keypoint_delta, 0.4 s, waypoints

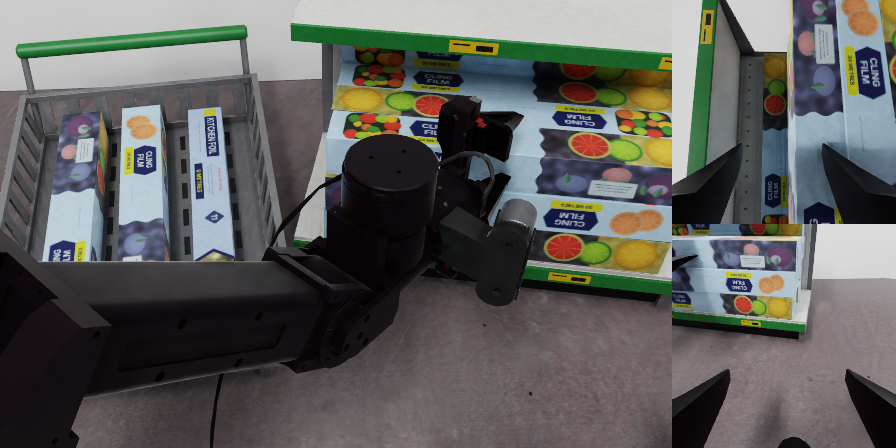R 307 506 314, -4 26 96, 100 1 4, 92. L 144 422 518, 65 5 76, -2 100 -5, 63. Camera 617, 0 70 71, 100 0 0

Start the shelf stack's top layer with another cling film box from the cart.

R500500500 L496499491498504502497495502
